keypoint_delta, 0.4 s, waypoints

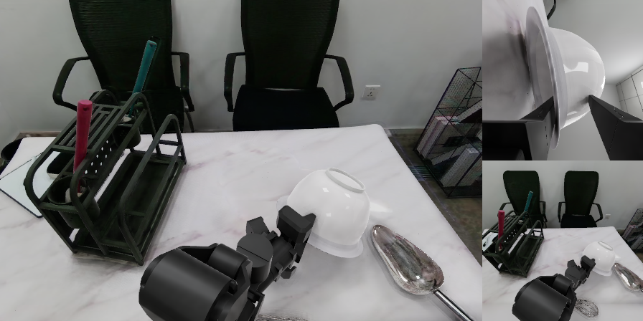R 147 520 340, 71 4 70, 4 -100 2, 38. Camera 642, 1 70 71, 100 -1 0

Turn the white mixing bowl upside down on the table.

R496506496498502499500512501
